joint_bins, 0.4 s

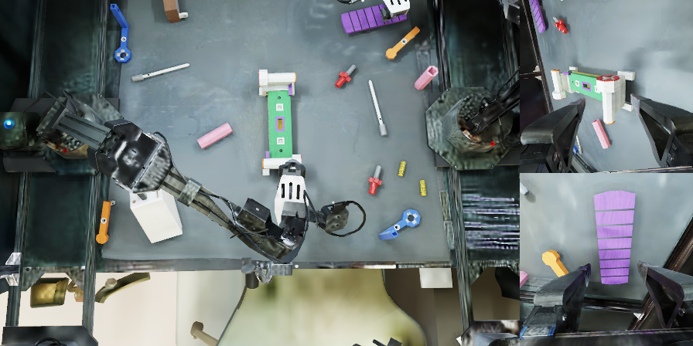R joints -55 7 21 0 61 -67, 298 -265 74, 1 0 -100, 97 22 0, 62. L joints -30 46 -37 43 93 -30, -125 -40 107, 68 -19 -71, -72 0 -70, 60. Camera -291 28 1039, 18 1 -98, -1 -100 -1

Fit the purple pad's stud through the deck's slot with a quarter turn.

128 128 128 128 128 128 255 128 128 129 128 127 128 246
